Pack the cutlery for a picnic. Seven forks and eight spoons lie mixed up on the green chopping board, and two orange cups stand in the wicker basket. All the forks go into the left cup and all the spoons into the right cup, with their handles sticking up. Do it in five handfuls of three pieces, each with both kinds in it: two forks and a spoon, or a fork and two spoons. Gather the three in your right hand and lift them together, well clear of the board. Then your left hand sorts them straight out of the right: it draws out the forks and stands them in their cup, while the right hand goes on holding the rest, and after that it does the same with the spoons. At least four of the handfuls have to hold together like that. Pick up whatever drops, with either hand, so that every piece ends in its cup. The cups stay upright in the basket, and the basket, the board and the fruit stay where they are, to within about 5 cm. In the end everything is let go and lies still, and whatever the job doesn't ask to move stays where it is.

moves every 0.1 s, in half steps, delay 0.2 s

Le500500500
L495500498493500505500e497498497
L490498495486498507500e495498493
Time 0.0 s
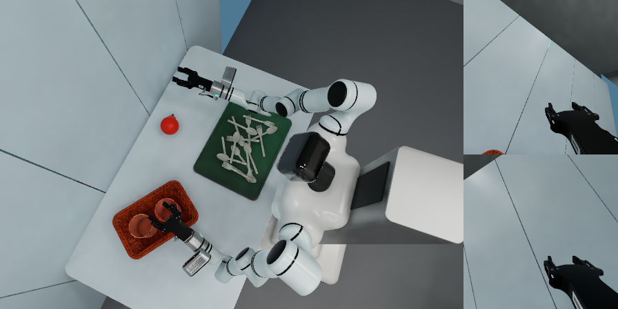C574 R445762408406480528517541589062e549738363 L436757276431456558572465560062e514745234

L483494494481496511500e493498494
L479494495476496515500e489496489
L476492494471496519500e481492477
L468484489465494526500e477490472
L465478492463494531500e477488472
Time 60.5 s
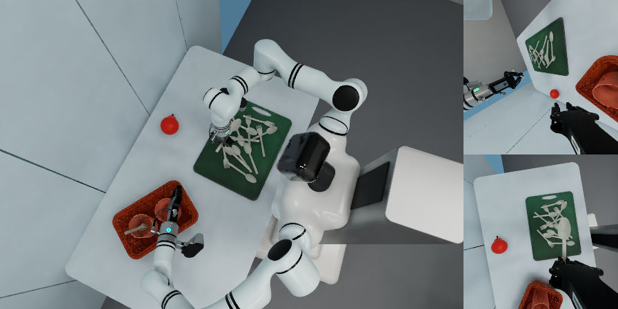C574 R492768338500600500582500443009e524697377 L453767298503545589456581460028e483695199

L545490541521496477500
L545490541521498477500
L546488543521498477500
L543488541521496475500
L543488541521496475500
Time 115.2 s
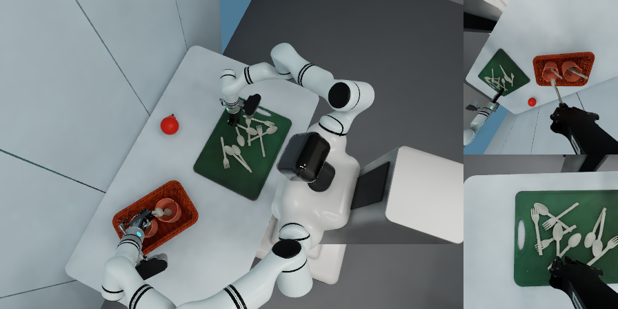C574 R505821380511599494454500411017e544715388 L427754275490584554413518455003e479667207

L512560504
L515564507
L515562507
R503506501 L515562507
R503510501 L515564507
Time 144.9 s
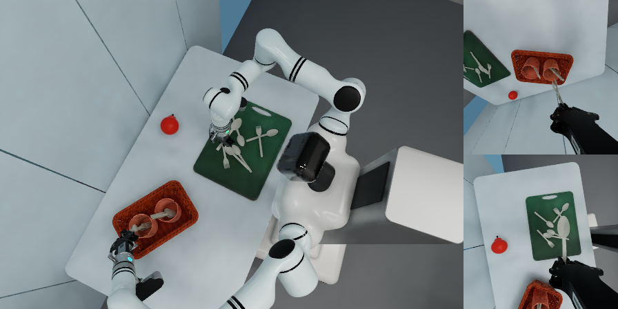C574 R492768338500600500582500443009e524687379 L411758260468576556420510440003e484673198

L500564506
L500564506
L500564506
L503564507
L503564507
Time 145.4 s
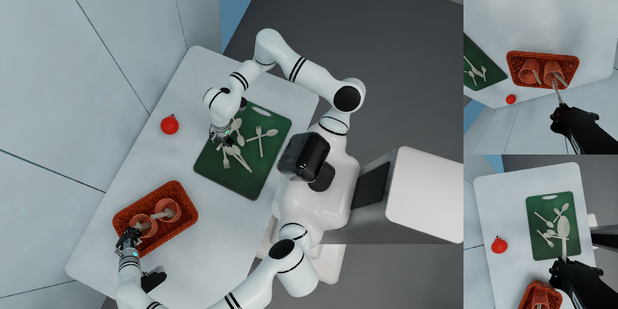C574 R492768338500600500582500443009e524687379 L411773263468576556420510440003e481682200

L502560506
L501540504
L501532502
L498530501
L501530502
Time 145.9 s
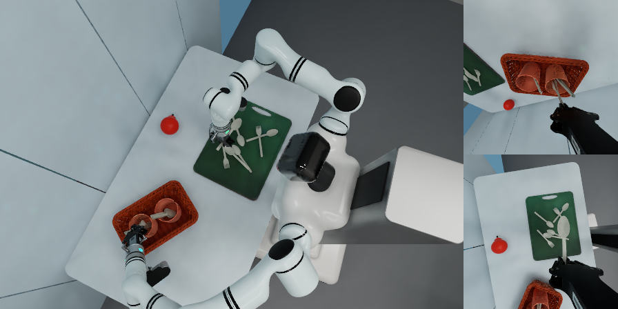C574 R492768338500600500582500443009e524687379 L411784265468577556420510440003e479691203

L501524502
L500520500
L499516498
L499514498
L501514497
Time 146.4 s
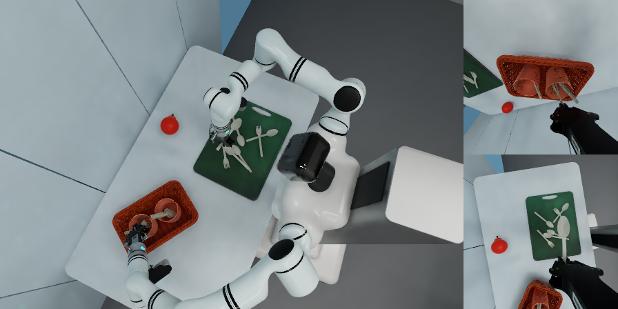C574 R492768338500600500582500443009e524687379 L411790266468577556420510440003e479696205

L499514498
L499514496
L499510498
L501506497500500500515
L500502496498500501515
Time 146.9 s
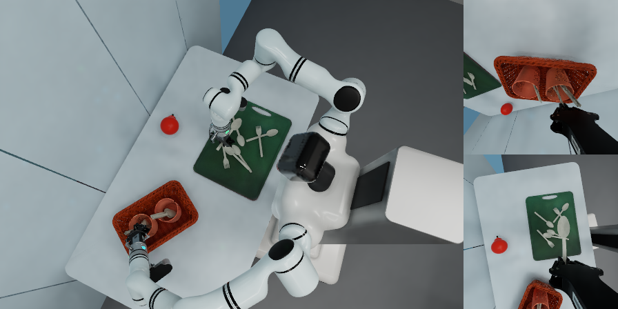C574 R492768338500600500582500443009e524687379 L411792266468577556421510440003e479698206

L500504496497500499511
L500502494
hold
hold
hold
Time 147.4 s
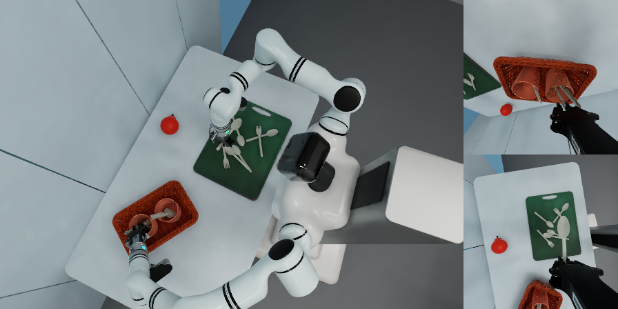C574 R492768338500600500582500443009e524687379 L411792266468577555421510440017e479698206

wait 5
L501488497500500500512
L504478492500500500512
L511456489501500502508
L516442485
L529436502500498500500
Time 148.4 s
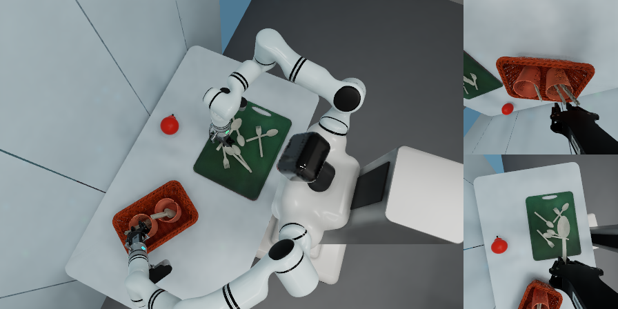C574 R492768338500600500582500443009e524687379 L412788266469577556420510441028e480693204

L538434522
L544448537506500493500
L538460539513500489500
L545480541518498480500
L546490538521496475500
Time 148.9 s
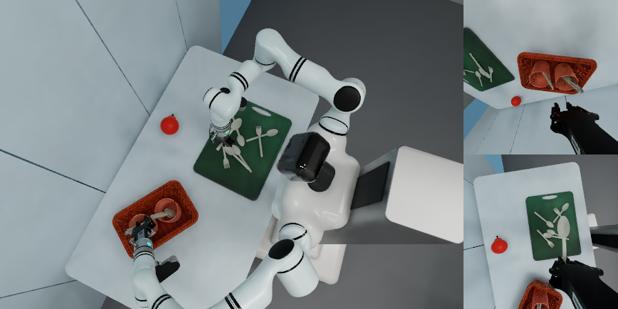C574 R492768338500600500582500443009e524687379 L422774272472576559421517441028e482681199

L546496536521496475500
L547494540522496474500
L546494538522496474500
L544494539522498474500
L544494539522496474500
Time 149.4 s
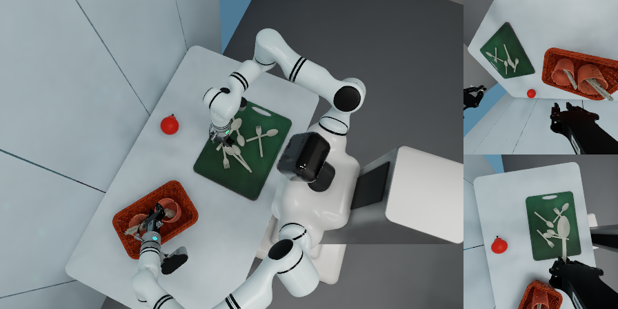C574 R492768338500600500582500443009e524687379 L434771282486568572430545444028e483685198

L547494540522496474500
L547494540521496475500
L544494539521496475500
L545492541523498476500
L544494539522496474500
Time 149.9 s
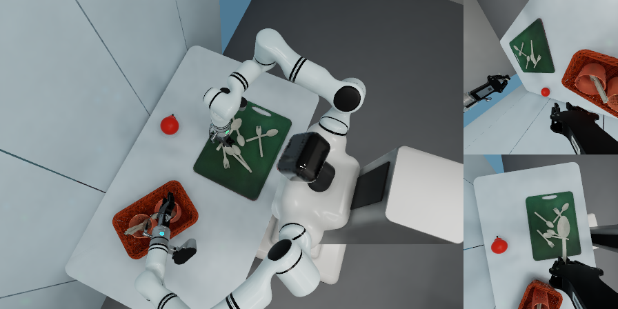C574 R492768338500600500582500443009e524687379 L445769292498555584444569454028e484693198

L546492538522496474500
L544492539522496474500
L544492539522496474500
L545492541522496474500
L544492539522496474500
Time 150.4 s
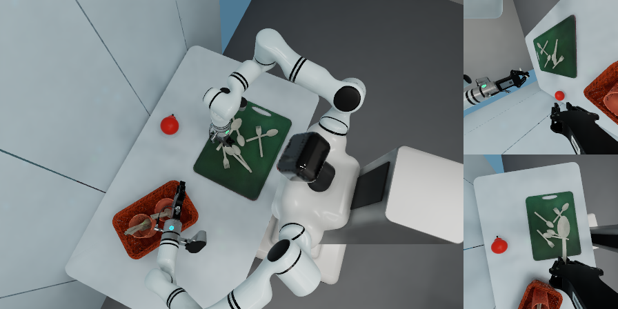C574 R492768338500600500582500443009e524687379 L457767302506537593462587468028e486704200

L543490540522496474500
L543490540522496474500
L544490539522496474500
L544490539522496474500
L543490540522496474500
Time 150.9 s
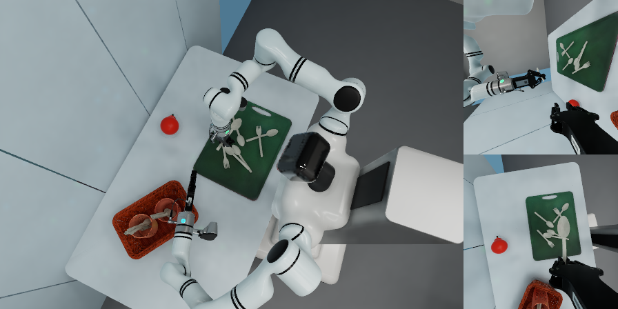C574 R492768338500600500582500443009e524687379 L468765312509517598484597485028e490716203

L541492540519496478500
L541494542516498481500
L538498544511498489500
L535502547505498496500
L521500528
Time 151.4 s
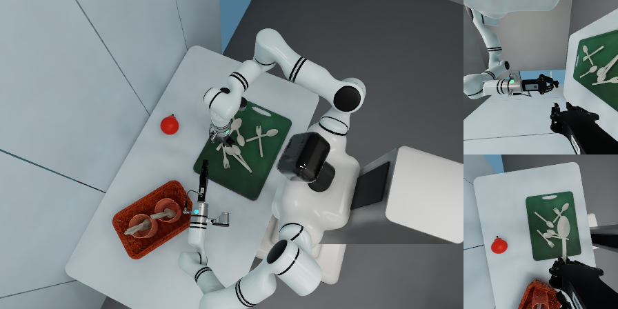C574 R492768338500600500582500443009e524687379 L478763322508500600500600500028e495726208

L519500523
L519504527
L521500528e499506513
L517500522e498504511
L511496519
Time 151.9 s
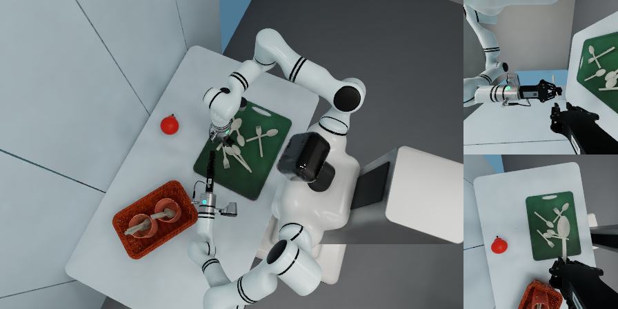C574 R492768338500600500582500443009e524687379 L484764330508500600500600500028e497730211

L511498517
L509498514
L509498512
L506498511
L506498511
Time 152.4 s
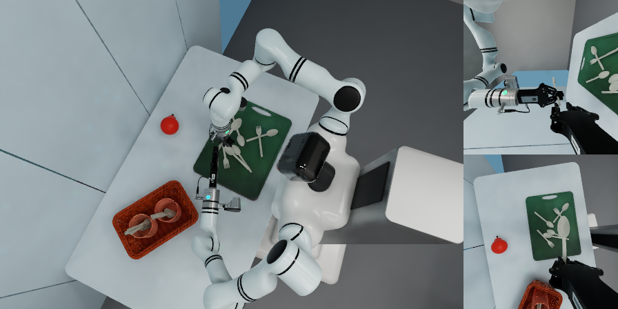C574 R492768338500600500582500443009e524687379 L486764333507500600501600500028e497731212

L508498510
L509496512
L507498506502500499472
L503498503502500499472
L501500502500500500484
